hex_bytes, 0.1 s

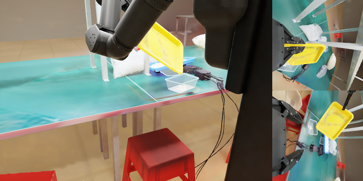R 481 235 1027, -54 58 61, 76 4 65, 108. L 28 116 1136, 24 55 80, 97 -10 -23, 11. Camera 448, 0 38 92, 100 0 0

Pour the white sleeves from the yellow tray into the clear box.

80080080080080080000073871C7F083A7CC6BEFFF
